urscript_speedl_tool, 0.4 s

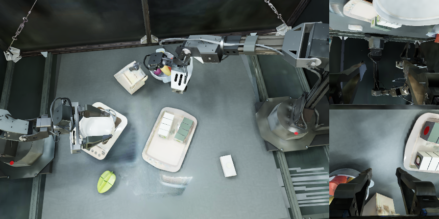R 46 755 392, -9 100 -4, -24 -6 -97, 42. L -184 680 218, 94 30 16, -19 7 98, 62. Camera 849, -1 93 37, 100 1 0

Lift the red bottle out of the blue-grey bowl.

speedl(in_tool([-0.050, -0.204, -0.036, -0.03, -0.26, -0.39]), a=5) # right
rq_move(90) # right
speedl(in_tool([0.000, 0.000, 0.000, 0.00, 0.00, 0.00]), a=5) # left
rq_move(3) # left
